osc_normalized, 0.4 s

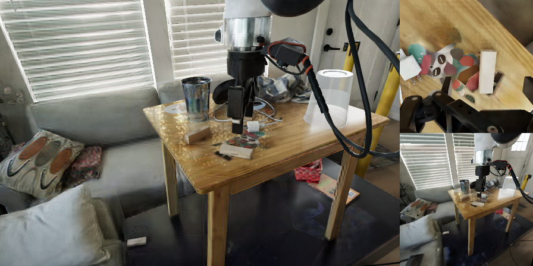R 457 247 75, 0 2 -100, -46 89 2, 87. Camera 147 599 310, 71 -52 -48, -62 -78 -7

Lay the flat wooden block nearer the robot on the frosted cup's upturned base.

[0.013, 0.041, -0.050, 0.000, 0.000, 0.000, -1.00]
